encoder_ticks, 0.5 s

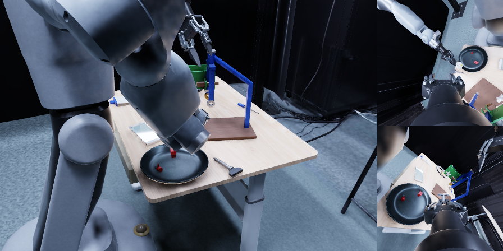R joints 71 7 -156 123 -3 15 15, 316 -144 161, 48 74 -46, 71 -2 70, 14. L joints 125 48 -98 -125 -19 2 29, 348 -103 343, 12 -70 -70, -28 65 -70, 59. Camera -24 -905 628, 33 81 -49, 93 -38 -1
2853,2132,276,3449,2010,2217,2216,14,3465,2597,938,631,1834,2068,2375,59

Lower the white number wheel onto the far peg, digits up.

2880,2055,164,3498,1977,2163,2453,0,3467,2596,937,631,1836,2067,2375,59
